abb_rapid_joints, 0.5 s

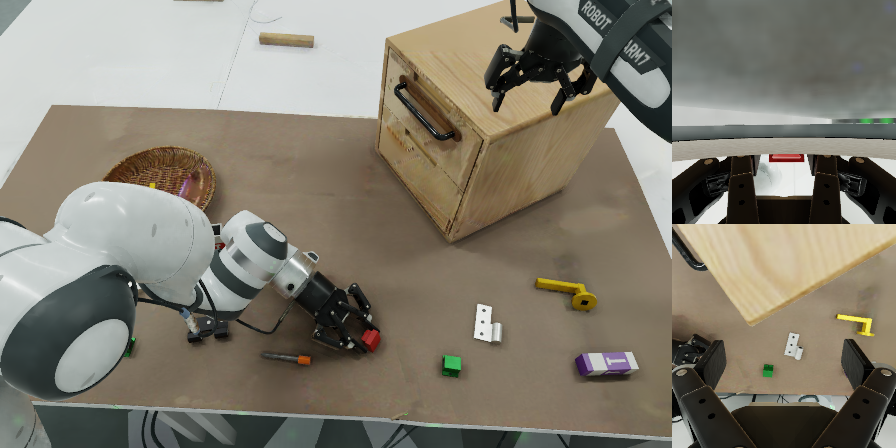R joints -9 5 18 -81 0 86 11, 560 -271 386, 2 3 -100, -1 -100 -3, 88. L joints -24 20 -9 -130 -74 112 -33, 318 -49 15, -48 -77 -41, 85 -53 1, 44. Camera -2 -3 862, 57 3 -82, 5 -100 0
T_ROB_R: MoveAbsJ [-9.3,4.9,18.4,-80.6,0.5,85.9,10.7], vmax, fine, tool0;
T_ROB_R: g_MoveTo 88.0;
T_ROB_L: MoveAbsJ [-23.6,19.9,-8.6,-130.4,-74.2,111.6,-32.6], vmax, fine, tool0;
T_ROB_L: g_MoveTo 43.7;

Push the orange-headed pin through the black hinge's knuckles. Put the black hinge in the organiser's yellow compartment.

T_ROB_R: MoveAbsJ [-9.0,-4.4,19.2,-97.3,6.7,95.1,1.6], vmax, fine, tool0;
T_ROB_R: g_MoveTo 82.1;
T_ROB_L: MoveAbsJ [-20.1,14.2,-5.0,-132.6,-67.8,107.4,-36.0], vmax, fine, tool0;
